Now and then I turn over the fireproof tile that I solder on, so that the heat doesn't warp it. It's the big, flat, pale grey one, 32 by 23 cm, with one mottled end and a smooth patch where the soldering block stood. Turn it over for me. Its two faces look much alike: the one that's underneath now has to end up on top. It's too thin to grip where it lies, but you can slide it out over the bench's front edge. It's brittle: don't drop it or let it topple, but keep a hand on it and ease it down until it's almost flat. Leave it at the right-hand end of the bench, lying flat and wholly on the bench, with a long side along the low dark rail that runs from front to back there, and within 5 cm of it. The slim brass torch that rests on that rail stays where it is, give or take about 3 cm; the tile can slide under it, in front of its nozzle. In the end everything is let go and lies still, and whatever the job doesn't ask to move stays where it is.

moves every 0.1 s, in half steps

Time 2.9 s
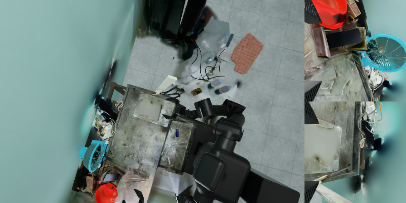C584 R518803272421558518521498598108e645784261 L458806114441557557569499572108e575791088

R476510493498506492461
R454522489496510484462
R426516480492510486466e338566482
R420514482492512486482e340544476
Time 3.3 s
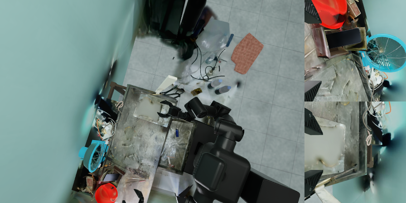C584 R511808270430568522529498596072e624793258 L458806114441557557569499572108e575791088

R422520482492512484500
R422524480492508486500
R426530484492506488500e412496504
R432536488492506488500e431486524
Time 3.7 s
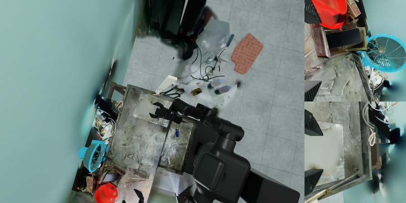C584 R497815268439576523535499594070e602796254 L458806114441557557569499572108e575791088

R458526495496504490500
R460528499498502494500
R450538503496502494500e471482541
R448544505496502492500e469478551
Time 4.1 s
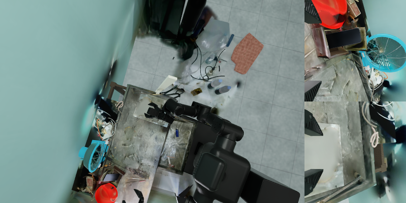C584 R488822268444580522537500593070e594794259 L458806114441557557569499572108e575791088

R466530509500500494500
R472526505
R472526505498500498500
R476524505e483480536
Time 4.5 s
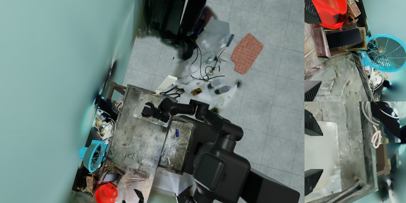C584 R482828269446581521537501593070e591791263 L458806114441557557569499572108e575791088

R478518508500500496500e485480538
R484516508
R486512502
R488510504
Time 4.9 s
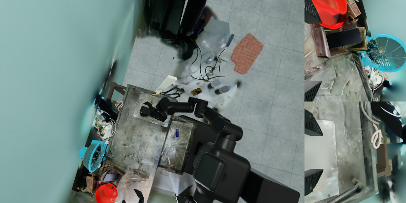C584 R479831270447582521537500593070e588789267 L458806114441557557569499572108e575791088

R490510504
R488508504498500498500
R490510502
R492506500e494492514
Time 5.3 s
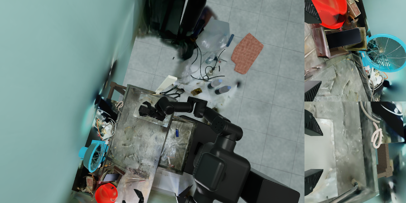C584 R477833270448583520537500593070e587788268 L458806114441557557569499572108e575791088

R496502498e498494512
hold
hold
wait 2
R478508506
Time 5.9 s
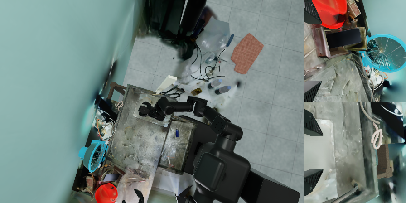C584 R476833270448583521537500593070e585787269 L458806114441557557569499572108e575791088

R458514511500498500500
R442516513500494500500
R434518515500494500500
R444514513502496500500
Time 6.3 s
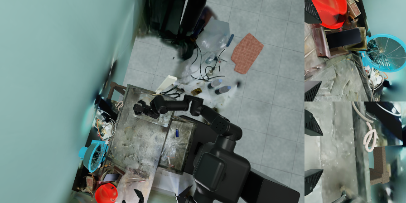C584 R465837273448583519534500594070e577783270 L458806114441557557569499572108e575791088

R446518511502494500500
R440528511500494500500
R462518509
R486518502
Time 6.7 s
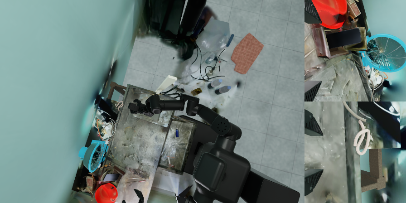C584 R456841275447583518531500595070e570779270 L458806114441557557569499572108e575791088

R496530500
R508536496
R516530492
R524516487500498500500e526510511
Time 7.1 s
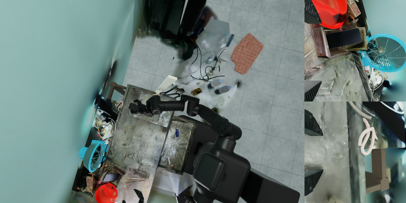C584 R457846274446583518532500595070e572780270 L458806114441557557569499572108e575791088

R532510483e532510515
R539510477500494498500
R537510469500490498500
R539514465500490498500
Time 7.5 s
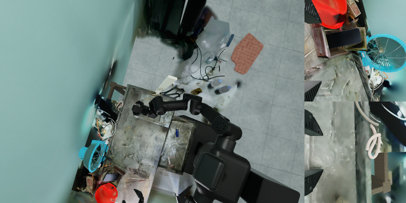C584 R462845271445582516528500596070e578782273 L458806114441557557569499572108e575791088

R541514465500490496500
R543514465500490496500
R543514465500490496500
R545514465500490496500
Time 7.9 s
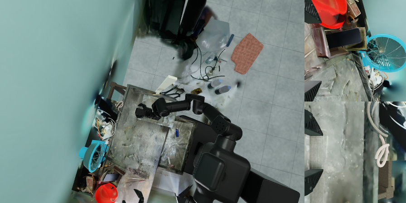C584 R468845265444582513523500597070e583784274 L458806114441557557569499572108e575791088

R545514465498490496500
R541514469498490496500
R539514473500492496500
R526484483500494496500
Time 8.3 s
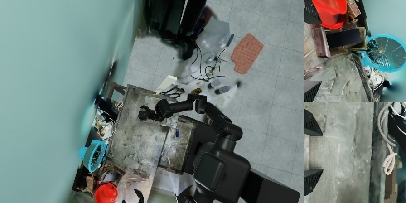C584 R474845260444582510518500598070e587785275 L458806114441557557569499572108e575791088

R514458488
R500462498e494502494
R492480502e498504492
hold
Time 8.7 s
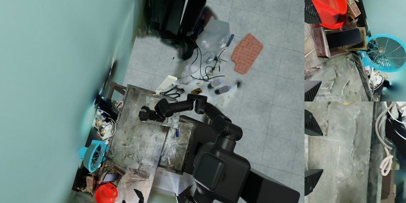C584 R475840259445583510517500599070e588785274 L458806114441557557569499572108e575791088

hold
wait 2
R518492498506494504500
R538484497512486508500
R558480497518480510500
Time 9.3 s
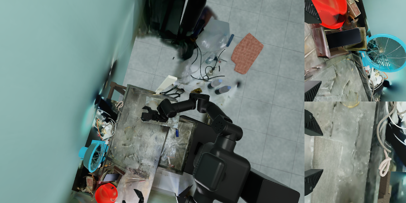C584 R480837259441580511511495599070e593784277 L458806114441557557569499572108e575791088

R568478496522476512500
R554486493516482508500
R558488491516482506500
R564480493520478510500
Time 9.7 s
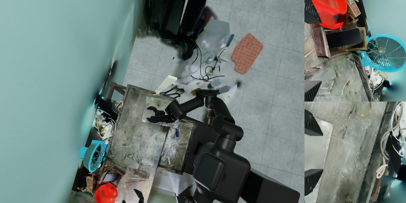C584 R491833259434574512498482598070e606780285 L458806114441557557569499572108e575791088

R554488493516482508500
R558494493518482506500
R566488493522480510500
R556496491516484506500
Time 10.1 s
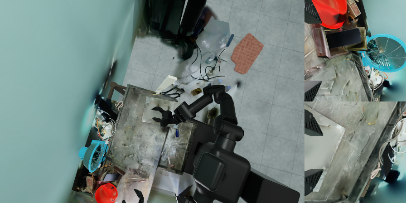C584 R502830259427567513488468594070e618772293 L458806114441557557569499572108e575791088

R560502489518484504500
R566494493524480511500
R556502489516484504500
R560510489518486502500e536464515
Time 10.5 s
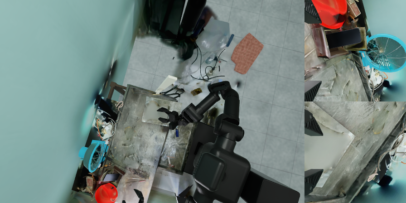C584 R512828258422560514480454587070e626764298 L458806114441557557569499572108e575791088

R564500493526482511500
R560510487516486504500
R562512489518488502500
R566500495526484511500
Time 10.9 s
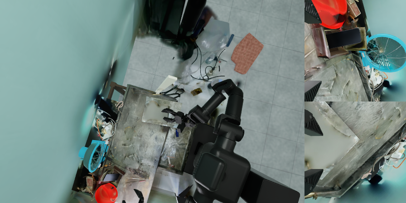C584 R522827258416552515476439575070e631757300 L458806114441557557569499572108e575791088

R558510489516488504500
R562512493518490502500
R566500495528486511500
R558512491518488502500
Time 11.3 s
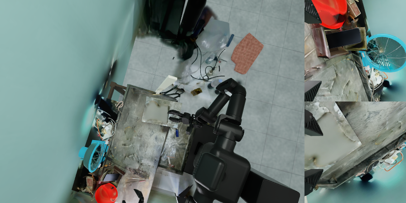C584 R534828256412544515474426563070e634752301 L458806114441557557569499572108e575791088

R560514493520490502500
R564500497528488511500
R560514495520492502500
R560512495520492502500
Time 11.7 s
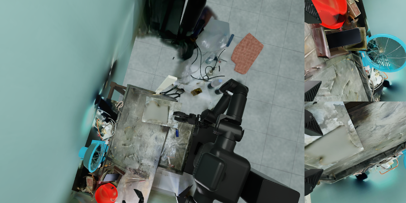C584 R544827256408536516475416548070e637751301 L458806114441557557569499572108e575791088

R566500495530490509500
R558512495520492502500
R556514493520494504500
R564506495532492511500
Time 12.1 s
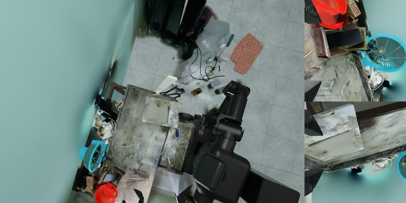C584 R555827256405526517479407530070e640752299 L458806114441557557569499572108e575791088

R554514493520494502500
R542530495520494504500
R538538499530494513500
R522562498530496511500
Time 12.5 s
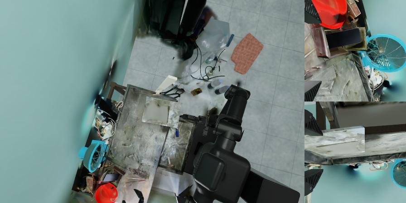C584 R563833255403518517484402512070e644759293 L458806114441557557569499572108e575791088

R492564500524496511500
R484538502514498508500
R474516503506498502500e500518486
R462502505e498508496
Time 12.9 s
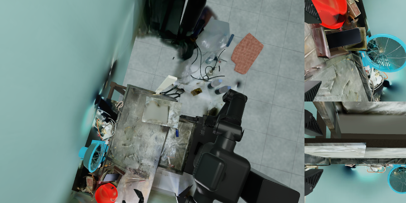C584 R559840255402513516487401502070e644766288 L458806114441557557569499572108e575791088

R460500511
R476498503
R480498502
R480498502
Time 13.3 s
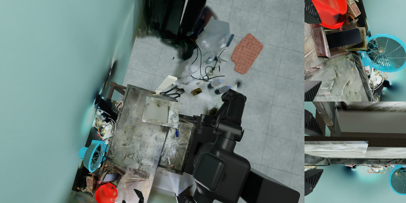C584 R554840256402513516487401502070e643767288 L458806114441557557569499572108e575791088

R478498504
R480498502
R482498502
R484498502
